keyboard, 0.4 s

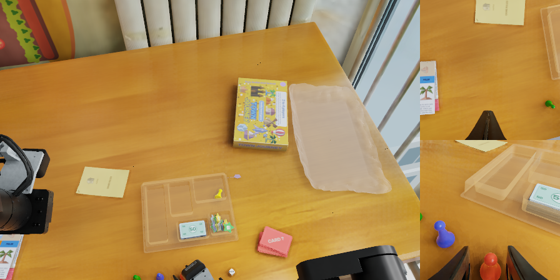R -55 816 211, -58 34 74, 78 -1 62, 29. L -294 614 264, 1 93 36, 100 0 -3, 0. Camera 835, 0 83 56, 100 0 0

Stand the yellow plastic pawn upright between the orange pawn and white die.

R> a7 r37 s1 k1 j5
